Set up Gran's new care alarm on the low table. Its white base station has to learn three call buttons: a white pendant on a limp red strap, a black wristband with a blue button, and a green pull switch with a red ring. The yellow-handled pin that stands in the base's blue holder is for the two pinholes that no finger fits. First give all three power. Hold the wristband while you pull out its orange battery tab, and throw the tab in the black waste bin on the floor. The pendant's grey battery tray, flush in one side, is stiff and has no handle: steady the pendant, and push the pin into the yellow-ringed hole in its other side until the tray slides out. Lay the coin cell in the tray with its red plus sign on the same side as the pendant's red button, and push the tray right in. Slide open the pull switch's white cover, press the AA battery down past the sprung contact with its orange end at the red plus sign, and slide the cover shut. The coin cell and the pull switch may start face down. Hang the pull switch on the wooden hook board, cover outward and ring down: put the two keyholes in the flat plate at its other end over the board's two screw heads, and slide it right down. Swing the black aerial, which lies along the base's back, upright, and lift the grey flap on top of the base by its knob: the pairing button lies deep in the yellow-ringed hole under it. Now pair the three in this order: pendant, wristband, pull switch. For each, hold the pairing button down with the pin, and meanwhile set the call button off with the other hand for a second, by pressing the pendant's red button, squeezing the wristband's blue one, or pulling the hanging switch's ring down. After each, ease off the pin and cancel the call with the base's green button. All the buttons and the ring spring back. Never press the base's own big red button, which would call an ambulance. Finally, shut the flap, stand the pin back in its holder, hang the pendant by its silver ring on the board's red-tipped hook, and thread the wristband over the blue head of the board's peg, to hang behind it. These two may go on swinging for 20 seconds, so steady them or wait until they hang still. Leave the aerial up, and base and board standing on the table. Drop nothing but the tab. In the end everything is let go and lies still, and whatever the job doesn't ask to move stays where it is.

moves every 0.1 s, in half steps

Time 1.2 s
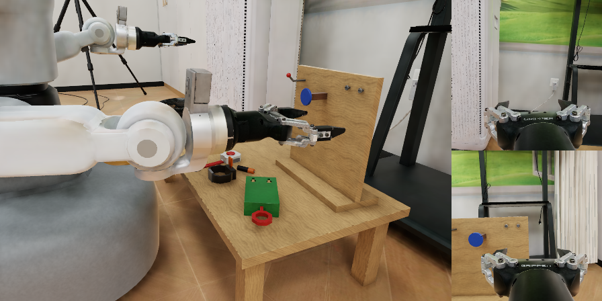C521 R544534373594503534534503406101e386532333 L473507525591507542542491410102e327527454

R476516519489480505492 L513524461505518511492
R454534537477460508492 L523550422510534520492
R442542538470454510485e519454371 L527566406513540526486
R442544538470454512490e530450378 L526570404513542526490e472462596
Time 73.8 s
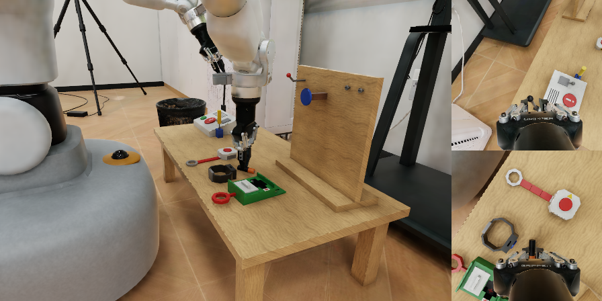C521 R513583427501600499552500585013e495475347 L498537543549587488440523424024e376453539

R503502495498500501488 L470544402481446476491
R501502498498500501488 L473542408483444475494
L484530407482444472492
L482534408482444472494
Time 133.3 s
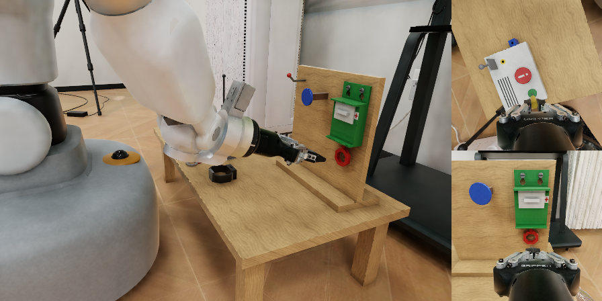C521 R551559389588536532534500406000e476471300 L476562532526596507404526493013e385436537

L500504500
L500504500
L500504500
L500504500
L500504500
L500504500
L500504500
L500504500
L499504498
L498494499
L495484497
L496462486
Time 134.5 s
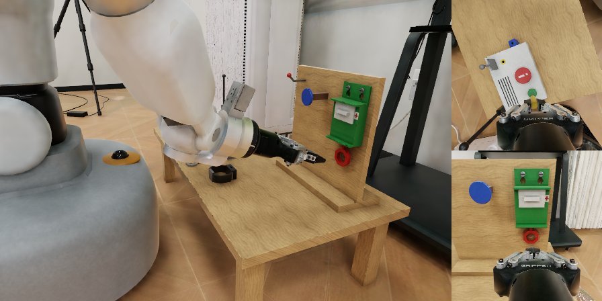C521 R551560389587536532534500406000e476471300 L475560531525596507404526493013e384436537

L502446477
L535458453
L564476436e551502491
L575488424e571508485
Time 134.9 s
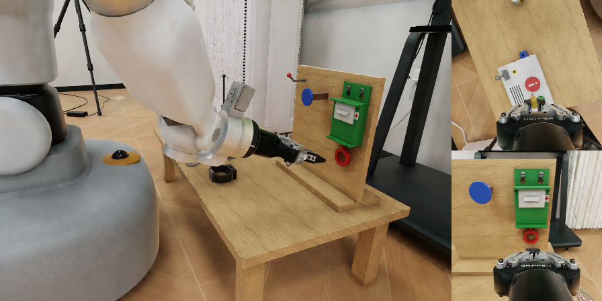C521 R551560389587536532534500406000e476471300 L483553522526596508404526493013e390434535

L571492425
L564498436
L558502445
L535522474
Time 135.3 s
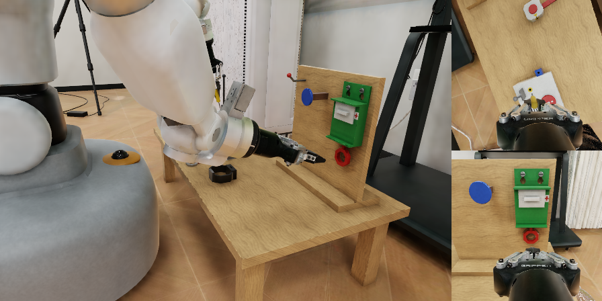C521 R551560389587536532534500406000e476471300 L494553511526596507404526493013e402435531

L519538495
L502530506
L498512501
hold
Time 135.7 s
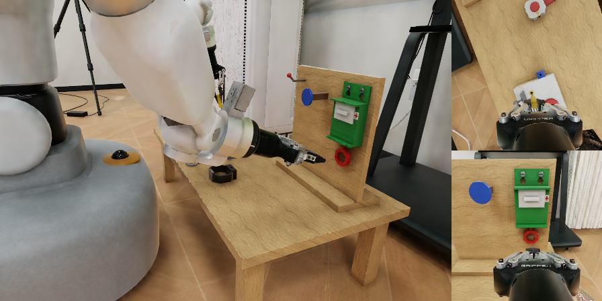C521 R551560389587536532534500406000e476471300 L496557510526596507404526493013e406438530

hold
L502502499
L502504501
L502506499
L502508499498500501490
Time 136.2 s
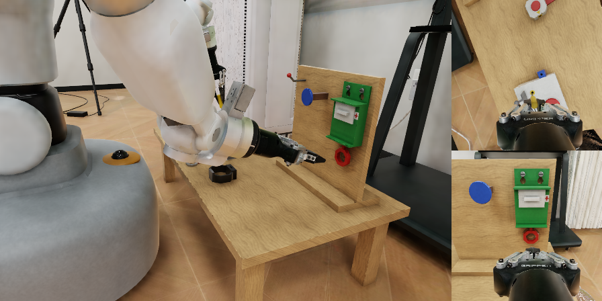C521 R551560389587536532534500406000e476471300 L497558511526596507404526493013e406438530

L502510499
L502512501
L502514499
L502516499
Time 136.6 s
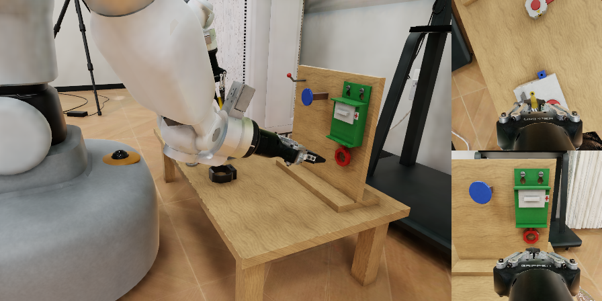C521 R551560389587536532534500406000e476471300 L497560511526596506404526493013e407439530

L502512499
L500504500
hold
hold
R530502513 L502506499
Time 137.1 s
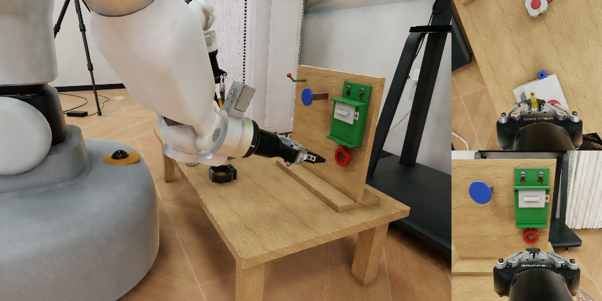C521 R551561389587537532535501406000e477471300 L497561511526596507404526493013e407440529

R562504523 L502512501
R561496521 L504516501
R542494512e500518508 L504516501
R524502506e494520502 L502510501
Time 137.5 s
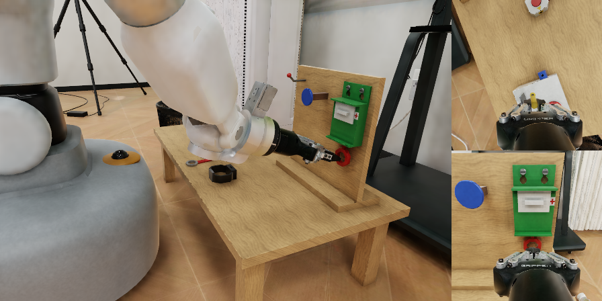C521 R560561393587536532535500406000e479473303 L498564511525596507404526493013e408441529

R518508504 L500504500
R511516501
R504522501
R499524498
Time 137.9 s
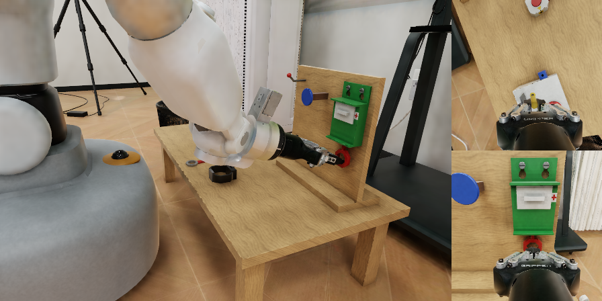C521 R563563394588536532534501406000e479476305 L498564511525596506404526493013e408441529

R498524499
R498516499e491518498
R497510497e491514496
R497508495
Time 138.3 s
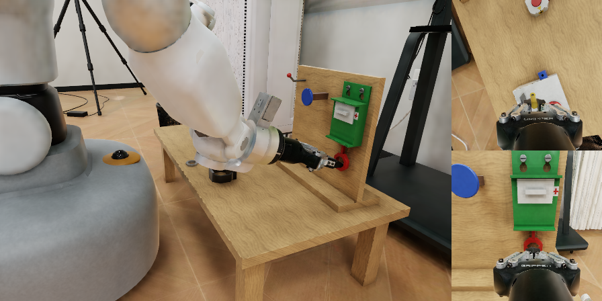C521 R563565394588535533535501406000e478479305 L498564511525596506404526493013e408441529

R497506495
R497506497
R497506497
R497504497
R497504497
R498504499
R498504499
R498504499
R498504499
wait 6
R498492499
R498484499
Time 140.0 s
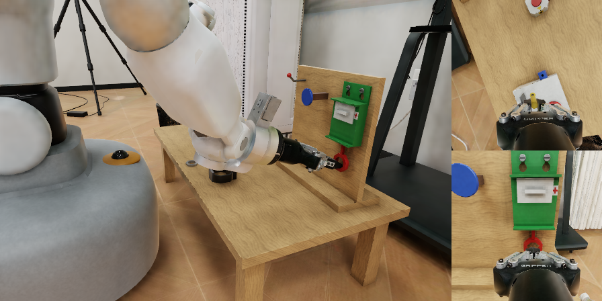C521 R562565394587536533535500406000e478478305 L498564511525596506404526493013e408441529

R499474498 L500500500
R502468501 L498494499
R484474496 L498490499
R468480490e478500473 L495486497
